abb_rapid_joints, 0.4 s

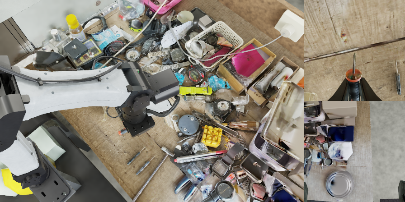R joints -12 77 97 -84 -6 -10, 271 -316 313, 46 1 -89, -1 -100 -2, 98. L joints -19 100 65 -58 0 -4, 273 182 53, -5 3 -100, -27 -96 -1, 13. Camera 151 -11 759, 27 27 -92, 70 -71 0
T_ROB_R: MoveAbsJ [-12.4,76.5,97.4,-84.4,-6.3,-10.3], vmax, fine, tool0;
T_ROB_R: g_MoveTo 98.2;
T_ROB_L: MoveAbsJ [-19.0,100.2,64.7,-57.7,-0.4,-3.7], vmax, fine, tool0;
T_ROB_L: g_MoveTo 13.1;

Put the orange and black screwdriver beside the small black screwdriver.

T_ROB_L: MoveAbsJ [-24.3,91.9,55.4,-53.7,-0.2,-22.6], vmax, fine, tool0;
T_ROB_L: g_MoveTo 0.0;
